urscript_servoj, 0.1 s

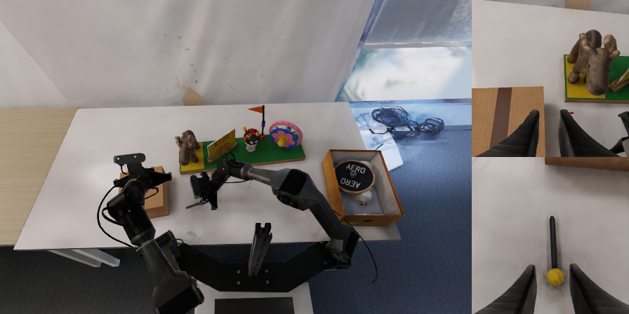R joints 58 133 -100 39 47 -75, 205 199 45, -19 53 -83, 94 33 -1, 27. L joints 33 36 -46 -25 60 31, 199 333 286, 76 10 -64, 13 -99 0, 17. Camera -196 46 966, 55 1 -84, 0 -100 -1
servoj([1.0079, 2.3151, -1.7528, 0.6831, 0.8122, -1.3162]) # right
rq_move(185) # right
servoj([0.5726, 0.6309, -0.8009, -0.4443, 1.0396, 0.5360]) # left
rq_move(211) # left

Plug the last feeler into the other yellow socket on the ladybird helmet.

servoj([1.0081, 2.3034, -1.7586, 0.6999, 0.8115, -1.3299]) # right
rq_move(183) # right
servoj([0.6216, 0.6154, -0.7957, -0.4639, 1.0645, 0.5724]) # left
rq_move(207) # left
